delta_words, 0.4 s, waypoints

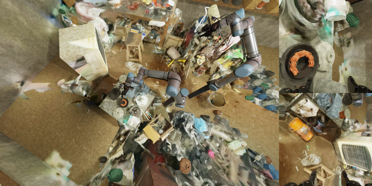R 639 813 884, -65 75 11, -74 -66 13, 46. L -205 1215 321, -38 68 -63, -36 -73 -58, 64. Camera 1449, 0 96 28, 100 0 0

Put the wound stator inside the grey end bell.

R close 1 L right 3 up 19 away 5 tipaway 0 close 1
